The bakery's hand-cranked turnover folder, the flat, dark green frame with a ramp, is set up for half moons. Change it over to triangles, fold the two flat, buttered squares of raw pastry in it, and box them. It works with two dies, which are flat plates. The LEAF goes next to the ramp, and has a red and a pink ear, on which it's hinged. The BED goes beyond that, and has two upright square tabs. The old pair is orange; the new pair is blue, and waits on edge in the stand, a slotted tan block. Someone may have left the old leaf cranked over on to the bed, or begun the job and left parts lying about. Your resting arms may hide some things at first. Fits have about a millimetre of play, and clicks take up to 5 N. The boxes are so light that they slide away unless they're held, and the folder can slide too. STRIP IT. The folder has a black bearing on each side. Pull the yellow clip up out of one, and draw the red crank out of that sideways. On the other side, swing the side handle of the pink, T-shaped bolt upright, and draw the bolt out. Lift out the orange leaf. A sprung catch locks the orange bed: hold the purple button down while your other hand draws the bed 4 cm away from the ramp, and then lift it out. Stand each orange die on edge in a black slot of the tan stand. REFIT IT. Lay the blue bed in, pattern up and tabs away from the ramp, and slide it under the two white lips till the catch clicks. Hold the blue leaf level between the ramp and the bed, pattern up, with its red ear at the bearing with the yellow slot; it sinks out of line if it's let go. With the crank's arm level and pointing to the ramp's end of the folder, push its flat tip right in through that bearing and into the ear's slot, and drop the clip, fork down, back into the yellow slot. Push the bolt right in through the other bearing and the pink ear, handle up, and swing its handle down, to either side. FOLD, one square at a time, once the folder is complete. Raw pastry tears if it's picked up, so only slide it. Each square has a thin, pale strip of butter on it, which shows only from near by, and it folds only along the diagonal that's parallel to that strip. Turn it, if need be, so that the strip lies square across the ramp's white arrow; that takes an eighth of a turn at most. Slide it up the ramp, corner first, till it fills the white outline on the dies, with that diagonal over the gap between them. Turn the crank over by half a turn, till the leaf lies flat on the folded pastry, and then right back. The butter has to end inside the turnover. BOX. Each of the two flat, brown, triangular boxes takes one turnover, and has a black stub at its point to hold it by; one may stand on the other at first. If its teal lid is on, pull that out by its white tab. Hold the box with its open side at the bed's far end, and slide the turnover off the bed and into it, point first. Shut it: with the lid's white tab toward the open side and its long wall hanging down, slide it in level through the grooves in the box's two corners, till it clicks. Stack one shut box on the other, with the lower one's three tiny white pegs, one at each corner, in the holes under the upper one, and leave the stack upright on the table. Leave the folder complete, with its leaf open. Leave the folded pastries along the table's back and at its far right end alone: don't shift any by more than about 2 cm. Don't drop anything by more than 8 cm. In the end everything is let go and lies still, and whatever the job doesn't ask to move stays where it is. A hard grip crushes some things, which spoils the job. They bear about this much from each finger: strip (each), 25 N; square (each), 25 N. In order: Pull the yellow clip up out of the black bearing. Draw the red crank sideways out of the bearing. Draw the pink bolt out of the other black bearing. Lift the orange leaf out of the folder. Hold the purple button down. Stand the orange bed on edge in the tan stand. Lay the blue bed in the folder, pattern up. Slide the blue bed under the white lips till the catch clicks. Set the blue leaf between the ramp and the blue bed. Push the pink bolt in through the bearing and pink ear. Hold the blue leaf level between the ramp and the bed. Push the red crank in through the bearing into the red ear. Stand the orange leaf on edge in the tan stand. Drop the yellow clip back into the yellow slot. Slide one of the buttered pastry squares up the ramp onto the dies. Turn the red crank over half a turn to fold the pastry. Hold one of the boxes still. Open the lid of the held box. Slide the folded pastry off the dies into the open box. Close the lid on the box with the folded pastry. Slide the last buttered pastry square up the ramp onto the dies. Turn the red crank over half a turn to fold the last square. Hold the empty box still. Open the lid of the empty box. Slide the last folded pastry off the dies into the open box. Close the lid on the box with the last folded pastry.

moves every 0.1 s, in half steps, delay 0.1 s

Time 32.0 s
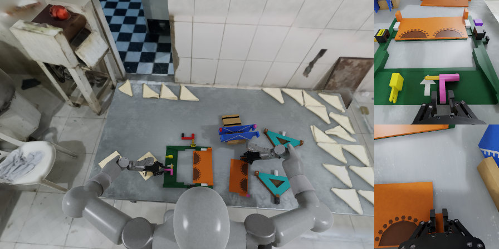C561 R589802357433573512517499599012e634727272 L468802338589546503503500400020e396717282

R492496503502500502511
R492496503
R494496500
R498496502
hold
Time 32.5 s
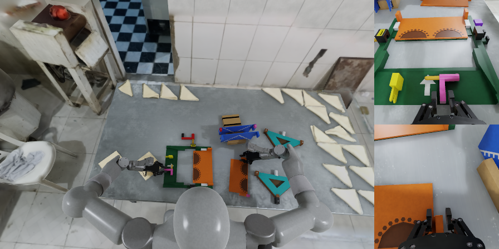C561 R588801357433573513517498599023e634726272 L468802338589546503503500400020e396717282

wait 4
R514484497 L482492499
R528470494 L466482499
R530468496 L462480503
R524472496 L470480504
R507480489500498500500 L486480499500500500495
R497484484 L500478496500500502495
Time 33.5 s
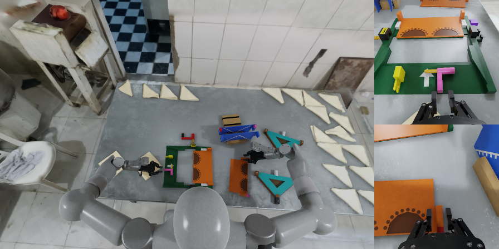C561 R593795355433573513517498599023e635724269 L462799337589546502503499400019e394716279

R474492474498496500500 L523476486500500502481
R461498465 L541474483502500504483
R427502440498494500500 L579474465500502506492
R405504415498492500500 L611472453500504506500
R388504401496490502505 L630476441500506506500
